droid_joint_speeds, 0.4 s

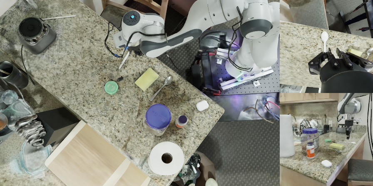R joints 6 13 -8 -110 3 123 -63, 606 -20 63, 0 0 -100, -85 53 0, 29. Camera 601 573 1401, -1 -27 -96, -100 4 0

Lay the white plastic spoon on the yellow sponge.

[-0.04, 0.06, 0.00, 0.06, 0.02, 0.01, -0.07, 0.68]
